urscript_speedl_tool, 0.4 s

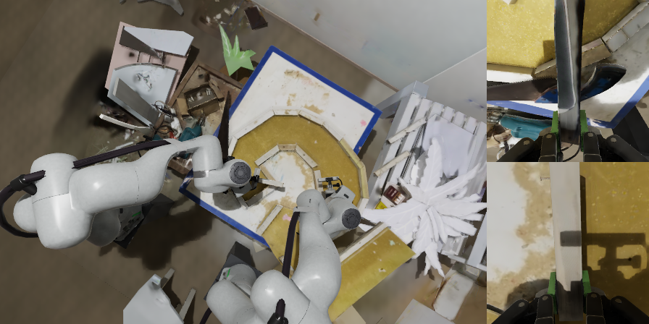R 351 1251 -60, -1 99 17, 99 -1 14, 27. L -75 1151 45, -18 98 4, -19 0 -98, 22. Camera 1359, 0 100 8, 100 0 0

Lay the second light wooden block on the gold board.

speedl(in_tool([0.004, 0.001, 0.014, 0.01, 0.00, -0.01]), a=5) # right
rq_move(255) # right
speedl(in_tool([-0.001, 0.000, -0.001, 0.00, 0.00, -0.01]), a=5) # left
rq_move(254) # left
